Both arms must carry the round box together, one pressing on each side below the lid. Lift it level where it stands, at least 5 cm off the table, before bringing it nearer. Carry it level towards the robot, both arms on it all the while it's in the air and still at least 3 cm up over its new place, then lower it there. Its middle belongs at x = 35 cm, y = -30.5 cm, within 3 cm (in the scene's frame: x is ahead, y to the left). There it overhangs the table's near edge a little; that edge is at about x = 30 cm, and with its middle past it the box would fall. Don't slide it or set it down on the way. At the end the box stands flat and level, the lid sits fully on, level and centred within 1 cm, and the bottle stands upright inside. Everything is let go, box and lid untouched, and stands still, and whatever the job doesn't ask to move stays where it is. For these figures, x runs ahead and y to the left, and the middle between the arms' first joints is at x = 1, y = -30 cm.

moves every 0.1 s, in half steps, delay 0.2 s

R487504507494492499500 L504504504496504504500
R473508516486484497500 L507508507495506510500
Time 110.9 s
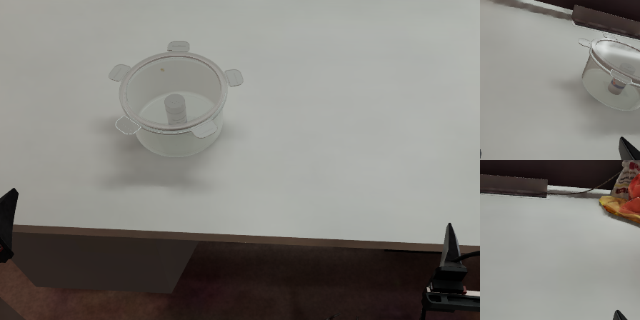C554 R568619313511514598599497489088 L422623328525520595593468482088

R458502526484476495500 L511504515495510514500
R451496533486472495500 L514496521497514516500
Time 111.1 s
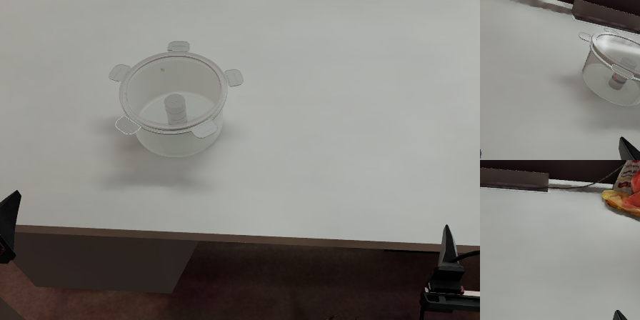C554 R567621314509519598600497491088 L422626328526523594593469482088

R445498537488470495500 L516496525500518518500
R443498541488468495500 L519496528500520518500
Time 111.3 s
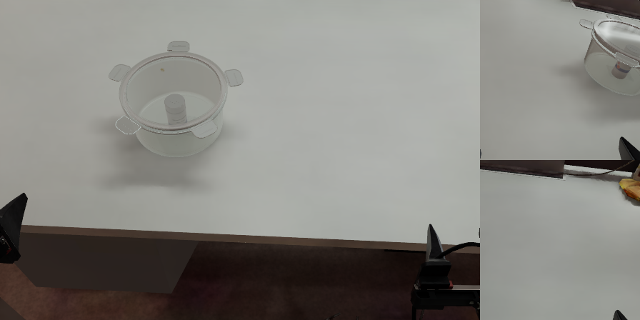C554 R561623317500528596600495502088 L423628330528530591594473480088

R440500546490466495500 L519498532502522518500
R438500548492464497500 L519498534504522518500
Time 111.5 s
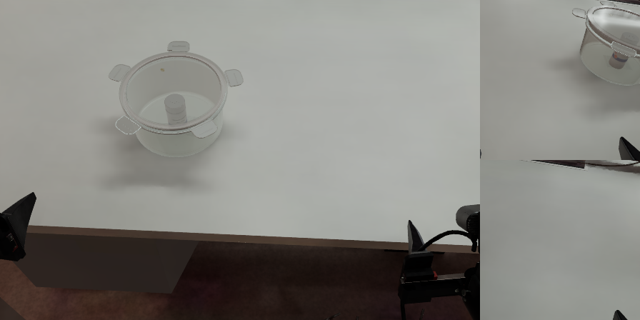C554 R556625320491535593599495512088 L425629332533534588594477474088

R438502550494464499500 L519500536506524518500
R438500552496464498500 L520500538505526516500
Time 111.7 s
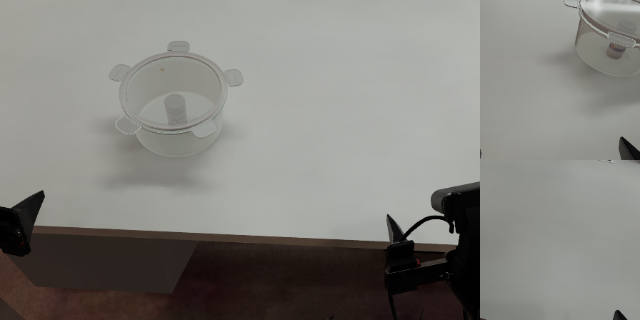C554 R551627325481541589597495523088 L427631334537537585593482468088

R457496536500474498500 L514494527507518509500
R457498536500474500500 L514494527509520507500
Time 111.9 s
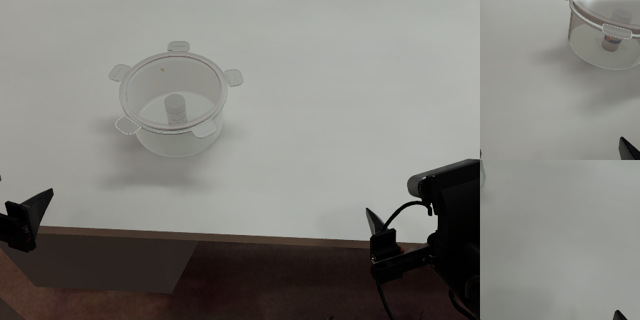C554 R545628330471544585594496534088 L429633338541540582591486461088

R450506545498470502500 L517502533507524509500
R457502534500474502500 L514500527507520507500
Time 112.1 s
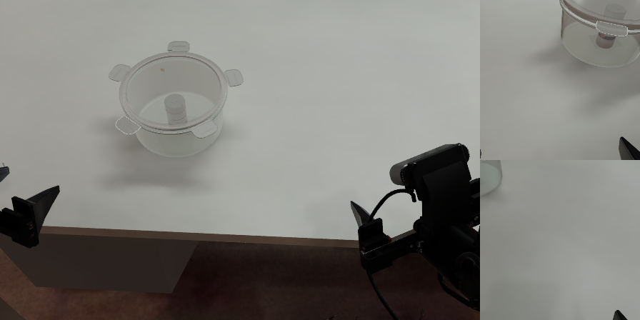C554 R542629333466545582591496540088 L430633340545540580589488456088

R455500534502472502500 L514498527510520505500
R446506545502468504500 L517504531509524505500
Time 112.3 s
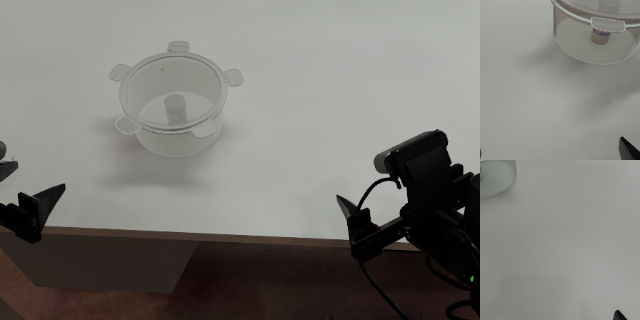C554 R539630336460546579589498546088 L431634342548541577587490451088

R455504536502474504500 L514500527509520505500
R455502534505472506500 L516500527510522503500
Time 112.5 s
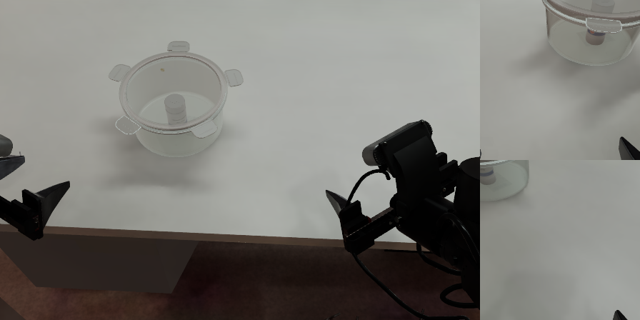C554 R533632341451547573583499556088 L432636345554541573583492444088

R448504543507468507500 L517506531510526501500
R455504534505472506500 L514502525510522501500
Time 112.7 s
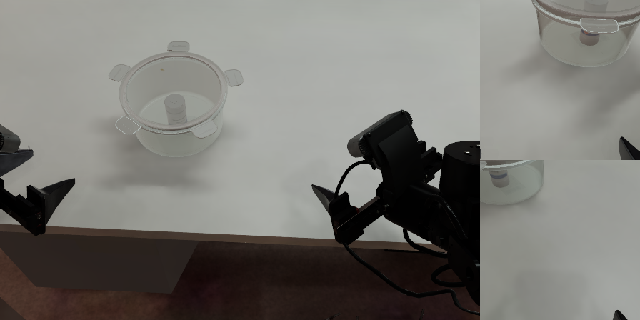C554 R531633343447546571580500560088 L433636347557541571580493440088

R453504534507472505500 L516500527512524501500
R447508541507468509500 L519504530512526499500
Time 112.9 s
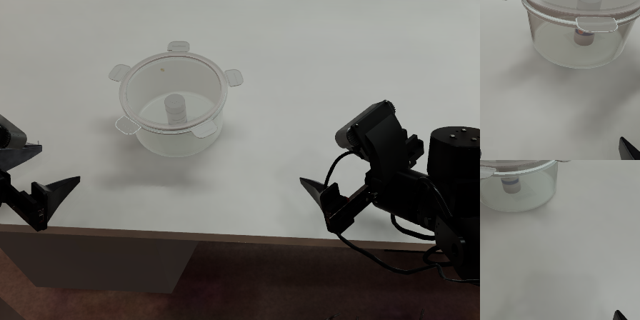C554 R526634348438545565573502569088 L435638350563540567574495433088

R457508530505472508500 L516504525510522497500
R455504532507472509500 L518502524512522495500
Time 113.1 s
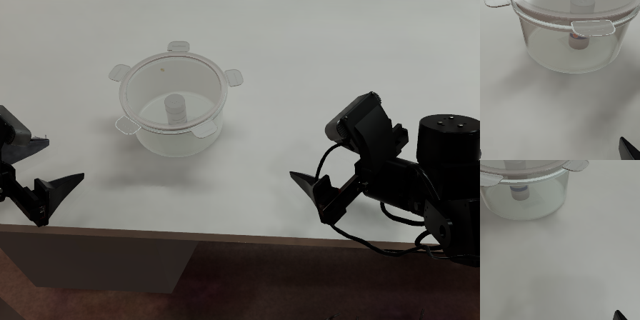C554 R521636352432542559566503575088 L436639353568538563569496428088

R445506541509468511500 L519504528511526493500
R455508530507474509500 L516502523510520495500
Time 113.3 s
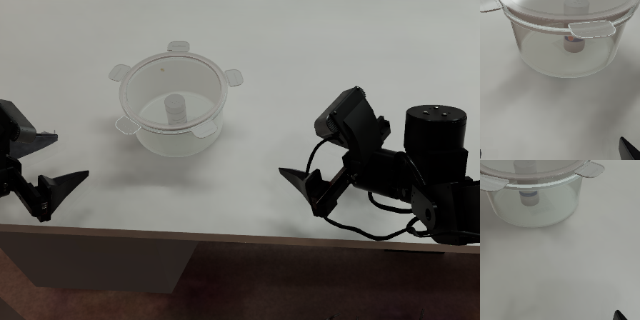C554 R518637356426540555561503580088 L438640355572535559564497424088

R456504528509474509500 L516500523509520493500
R453502534509474511500 L518500526509522491500
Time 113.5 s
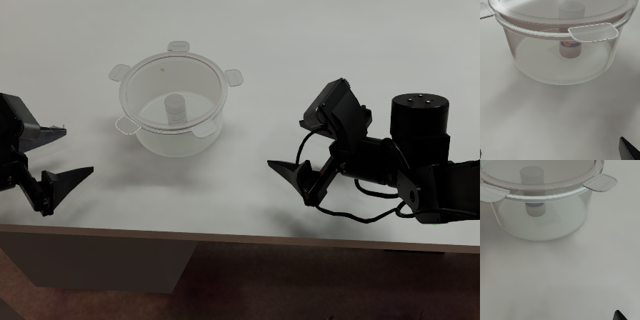C554 R513639360421537548553504584088 L439641358577533555559497419088

R455506530509474511500 L518500522509522491500
R471500513505482508500 L513498511508514495500
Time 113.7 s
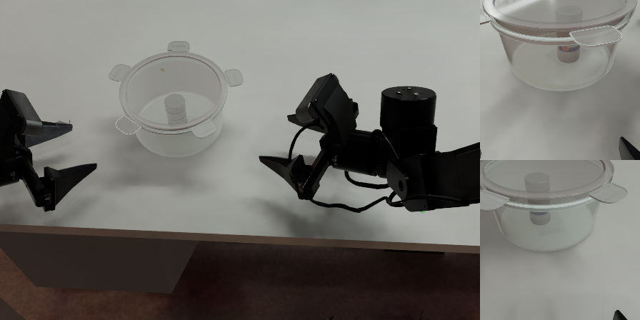C554 R509640364416533543547504588088 L440641361581529551554498416088

R477496510505486506500 L511496509506512495500
R475496514507486505500 L511494513505510493500
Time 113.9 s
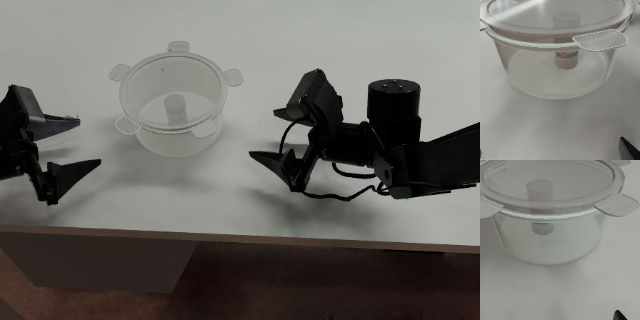C554 R506641366413530539542504591088 L442642362584527548550498413088

R475502512505486506500 L511494511503510494500
R479502508503488506500 L509494509501510494500
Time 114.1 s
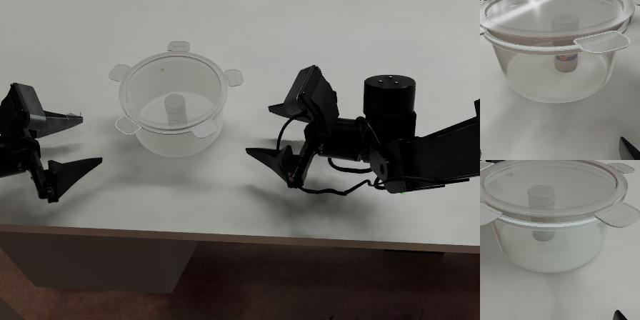C554 R505640367412529537540503592088 L442642364585526547548499412088

R483498508504490504500 L509494507501510494500
R484496505504490504500 L508498503499508494500
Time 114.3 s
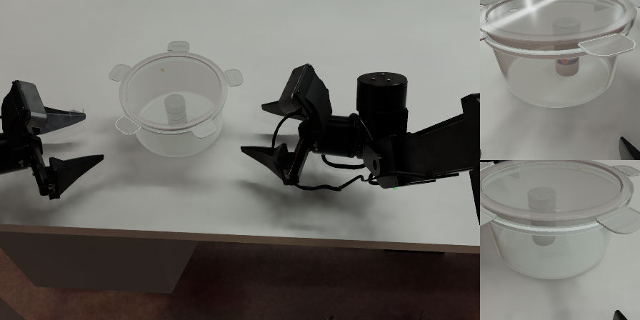C554 R503641369410527534536502593088 L443641366587523544546500411088

R484496505502490504500 L508498501500506496500
R484500503502492504500 L508496503502506496500
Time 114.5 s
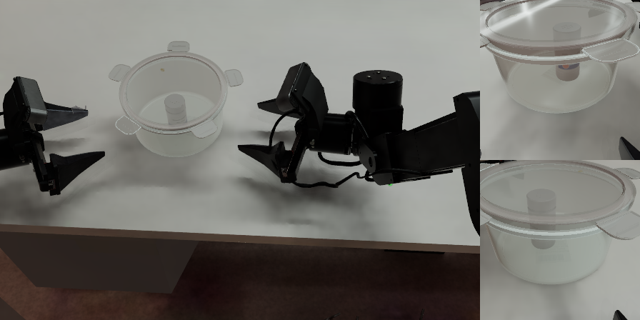C554 R502641370409526533534501594088 L443642366588522542544499410088

R486502503500492504500 L509494505502508496500
R490498501500494504500 L506496503502506496500
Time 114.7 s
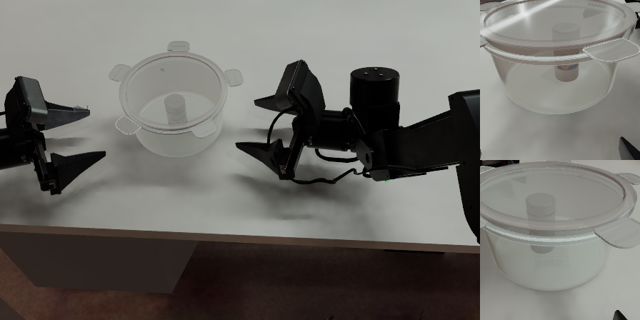C554 R501642371408525531533501594088 L443642367588522542543499410088

R494494499 L506496497
R496494496 L504498496
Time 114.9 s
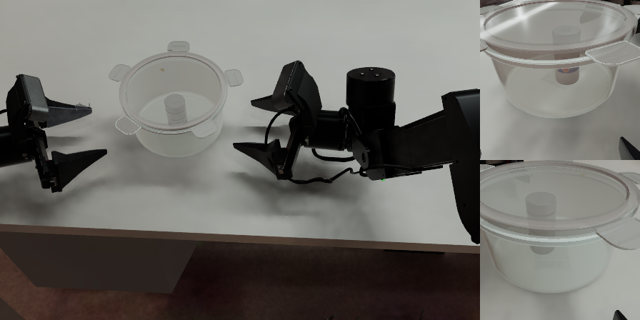C554 R500642372408524530531501595088 L444641367589520541542499409088

R496494496 L504496496
R496494496 L504496496
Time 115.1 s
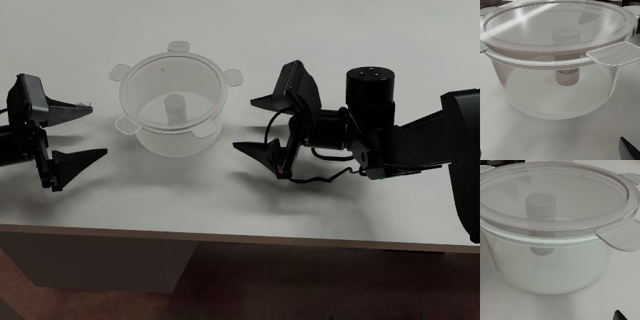C554 R500642372408524530531501595088 L444641368589520540541500409088

R496494496 L504498496
R496494496 L504498496
R498496498 L504496498
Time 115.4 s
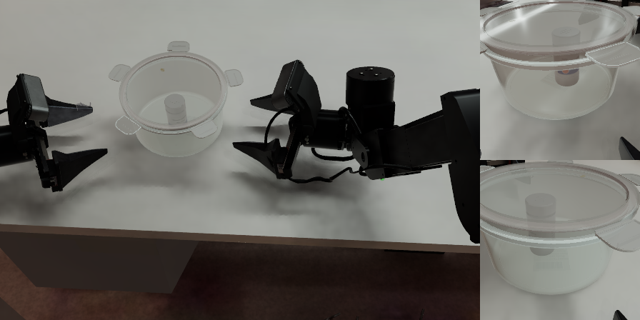C554 R500642372408524530531501595088 L444641368589520540541500409088

L504498496
L504498496
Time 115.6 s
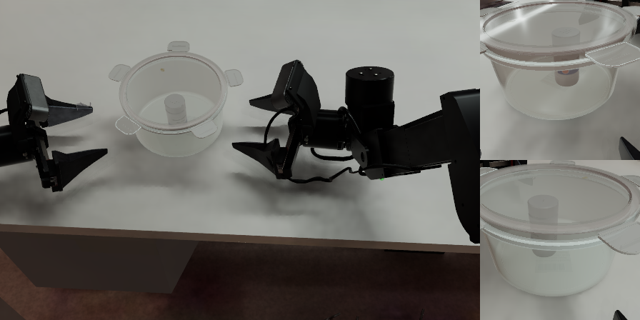C554 R499642371407523529530501595088 L444641368589520540541500409088

L502498498
L502498498
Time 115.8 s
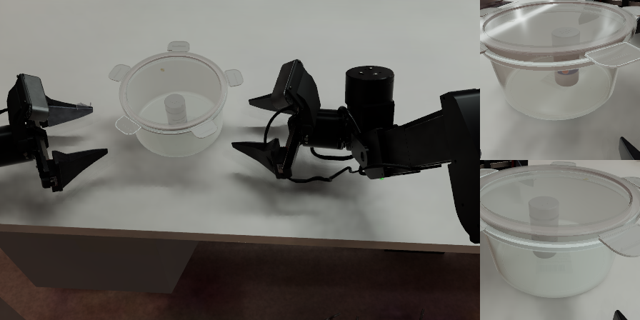C554 R499642371407523529530501595088 L444641367589520540541500409088

L504498496
L504496496
L502496498
L502496498
L502496498
L504498496
L504498496
L502498498
L502498498
L502498498
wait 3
R485500509502492500500 L519498510498508500500
R472500521502486500500 L536498523498514500500
R464506519498482498500 L547500526498518500500
R463508515496482498500 L544504522498516500500
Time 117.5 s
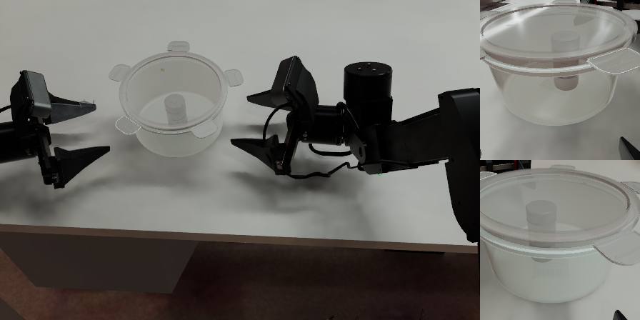C554 R497641374406522526526500596088 L447640370591520536537499407088

R476508506496488498500 L529504513500510500500
R480506502498490498500 L525502508500510500500
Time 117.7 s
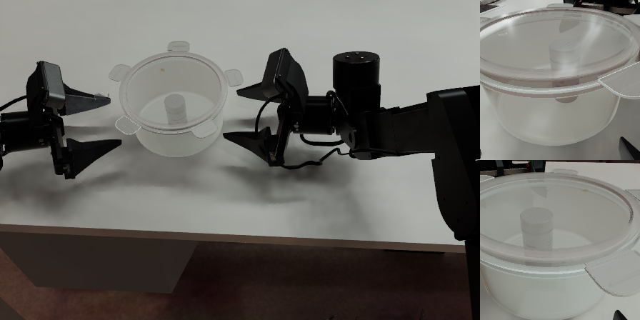C554 R494641376405523521522500598088 L451641372593520532533499406088

R478506502500490500500 L525500508500510500500
R476504500500490500500 L529500505500510500500
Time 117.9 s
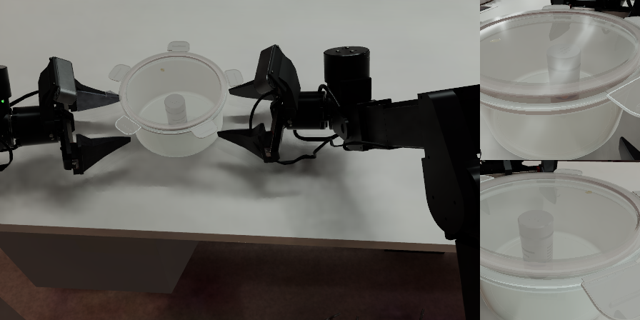C554 R492642377404523517518501598088 L454641374594520529529499404088

R480504498498492500500 L524502504498508500500
R490502497 L512502501
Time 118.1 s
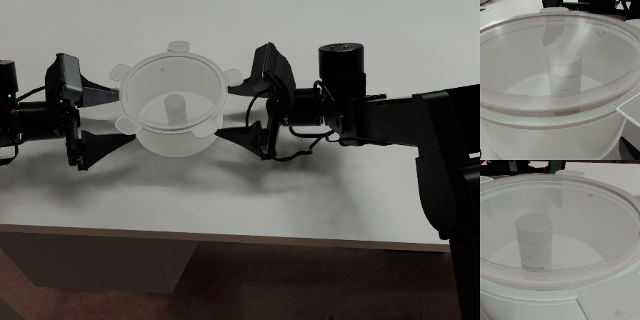C554 R490642378404523515515501599088 L457641375595520526526499404088

R491502493 L510502497
R489504491 L511502493
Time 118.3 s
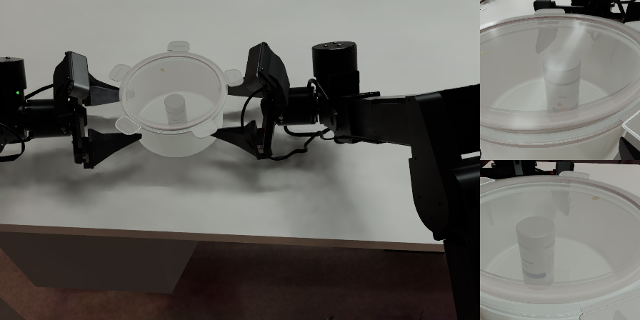C554 R488642378404523513514501599088 L458641375595520524525498403088

R485502487 L515502491
R481502486 L519500488
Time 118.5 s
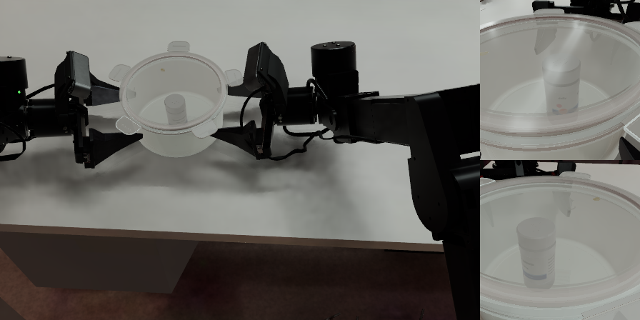C554 R488642378403523513514501599088 L458641375595520524525499403088

R478500484 L523500486
R478498484 L521500486
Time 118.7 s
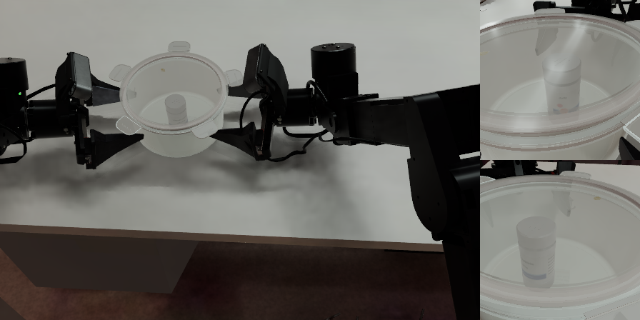C554 R488642378404523514514500599088 L458641375595520525526500403088

R478498484 L519500486498506498500
R478498484498494498500 L519498486498506498500
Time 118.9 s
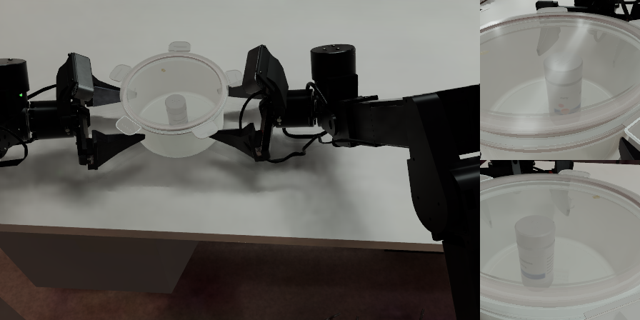C554 R488643378404523515515500599088 L459641375594520526527500404088

R478498484498494498500 L519498486498506498500
R478498484498494498500 L519498486498506498500
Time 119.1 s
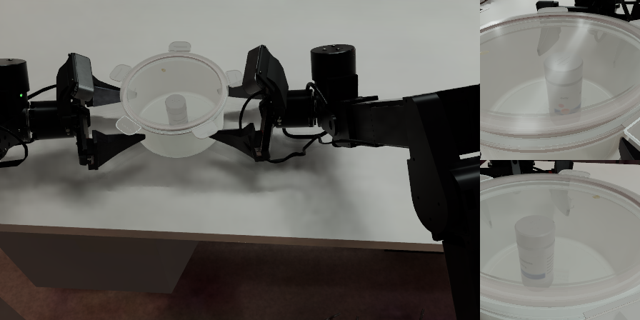C554 R488643378404523515515500599088 L459641375594520526527500404088

R480498484 L519498486498508498500
R478498484 L519498486498508498500
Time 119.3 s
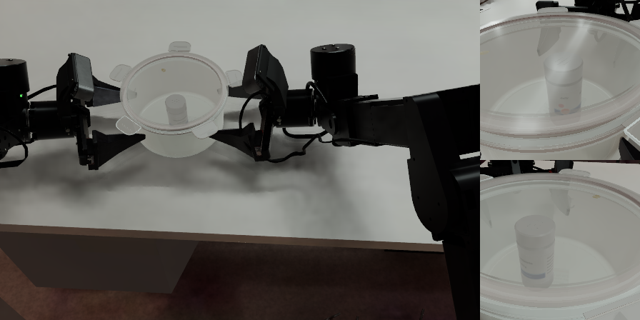C554 R488643378404523515515500599088 L459641375594520527527500404088

R478498484 L519500486498508498500
R478484484 L519486486500506498500
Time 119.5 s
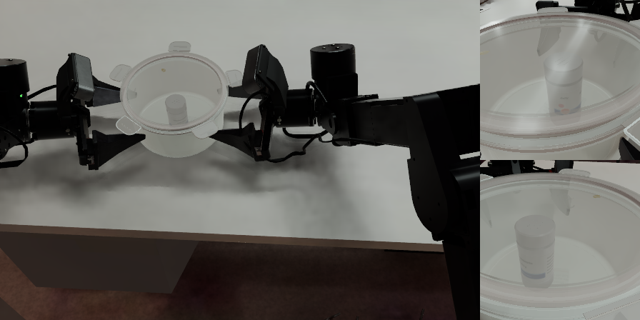C554 R488643378404523515515500599088 L459641375594520527527500404088

R478470482500496500500 L519474486502506498500
R478440484502494502500 L519448486502508500500
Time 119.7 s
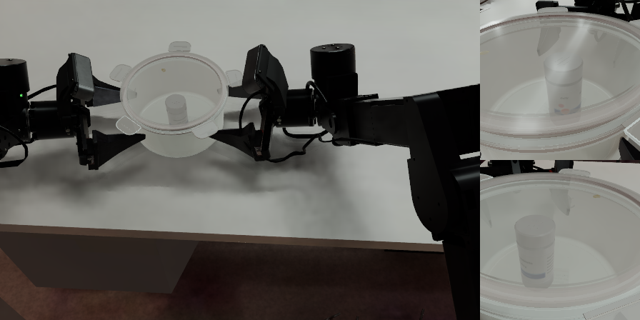C554 R488643378404524514515500599088 L459641375594520527527500404088

R479416486506494501500 L517426488506508499500
R477406488506494501500 L517416490504508498500
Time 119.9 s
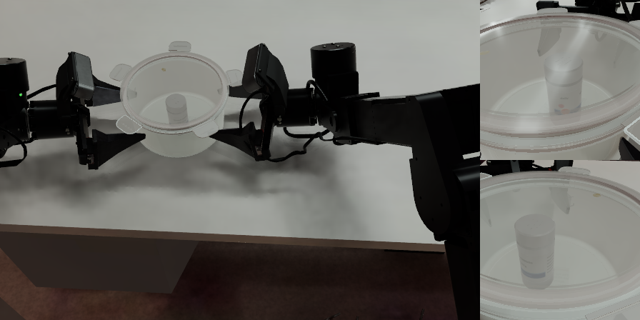C554 R488640377404524515515501599088 L459638374594521527527499404088

R477408486504494502500 L517420490504508498500
R476430484502494502500 L517440488502508498500
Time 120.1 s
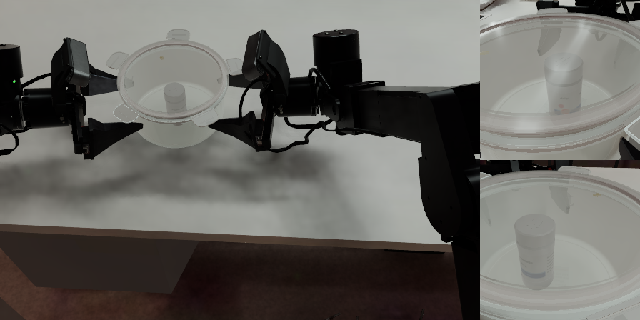C554 R488634377404524515516500599088 L459633375594521527527500404088

R476448484502494502500 L517456486502508498500
R476468484502492502500 L517476486500508498500
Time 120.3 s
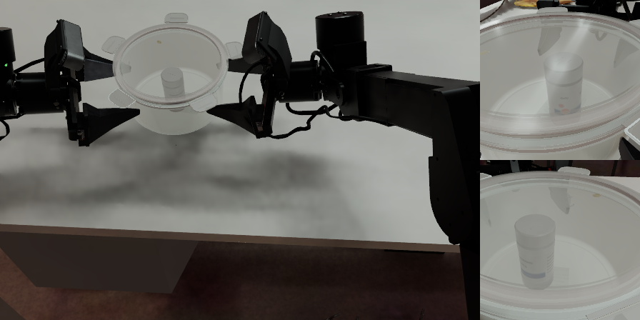C554 R488627378404524516516499599088 L459626375594521527527501404088

R476478484502492502500 L517484486502508498500
R476480484502494502500 L517488486504508498500
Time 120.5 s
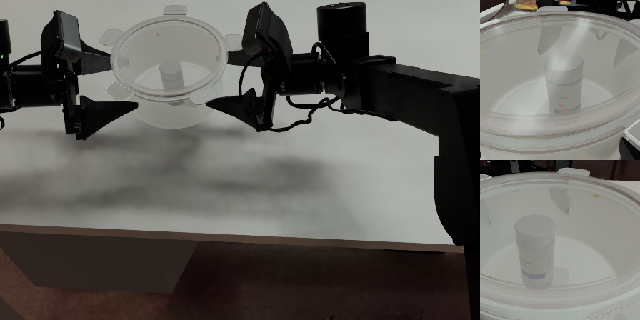C554 R488625378404524515516500599088 L459624375594521527527500404088

R476480484504494504500 L517486488504508498500
R477480486504492504500 L517486488504508498500
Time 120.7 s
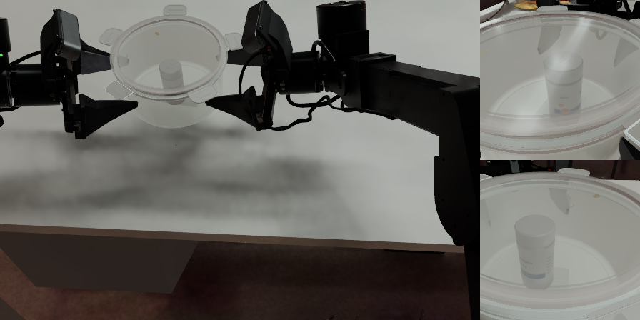C554 R488625378404524515516500599088 L459624375594521527527499404088

R477480486504492502500 L517488488504508498500
R476480484504492502500 L517486488504508498500
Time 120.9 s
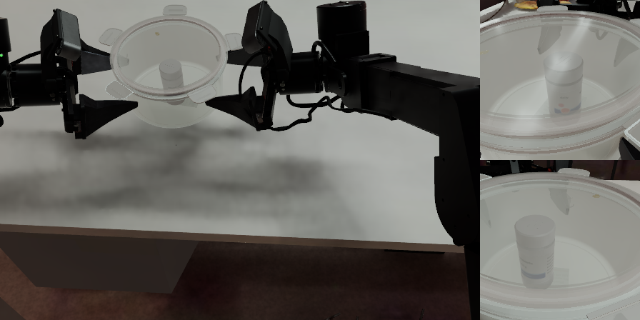C554 R488625378404524515516500599088 L459624375594521527527499404088

R478482484504494502500 L519486486504508496500
R478484484504494504500 L517486486504508496500
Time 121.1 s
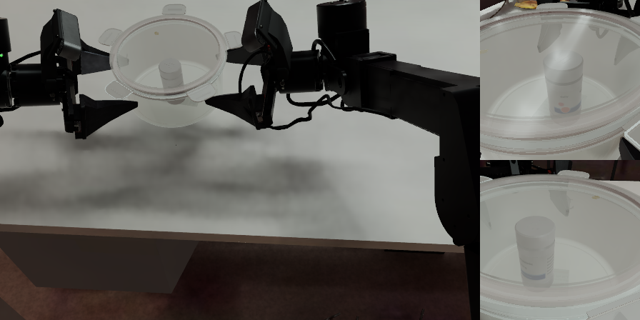C554 R488624378404524515516500599088 L459624375594521527528499404088

R478484484504494504500 L517486488504508498500
R479482486504492502500 L517484488506508497500
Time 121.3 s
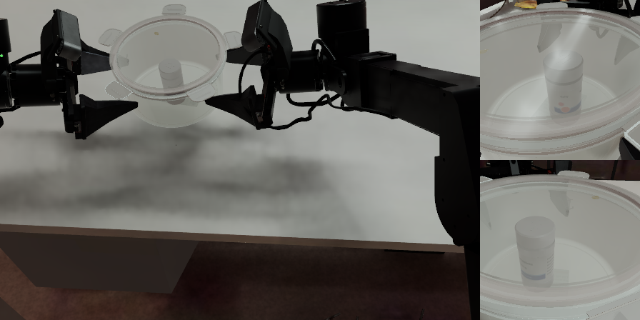C554 R488624378404524515516500599088 L459624375594521527528499404088

R479482486504492502500 L517484488504508498500
R479482486504494502500 L517484488504508498500
